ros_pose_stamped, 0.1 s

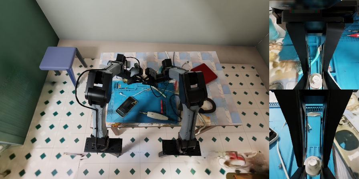R 399 -8 64, 0 89 -46, 100 0 -1, 18. L 400 9 87, -1 -86 -52, -100 0 2, 18. Camera -92 36 865, 47 2 -88, 3 -100 -1
right_pose: {position: {x: 0.3986, y: -0.0082, z: 0.0643}, orientation: {x: -0.608, y: -0.601, z: -0.362, w: 0.370}}
right_gripper: {position: 0.0185}
left_pose: {position: {x: 0.3997, y: 0.0095, z: 0.0868}, orientation: {x: 0.618, y: -0.614, z: 0.342, w: 0.353}}
left_gripper: {position: 0.0182}

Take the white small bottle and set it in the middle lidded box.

right_pose: {position: {x: 0.4008, y: -0.0331, z: 0.0633}, orientation: {x: -0.611, y: -0.607, z: -0.358, w: 0.361}}
right_gripper: {position: 0.0061}
left_pose: {position: {x: 0.4177, y: 0.0406, z: 0.0960}, orientation: {x: 0.674, y: -0.606, z: 0.297, w: 0.300}}
left_gripper: {position: 0.0605}
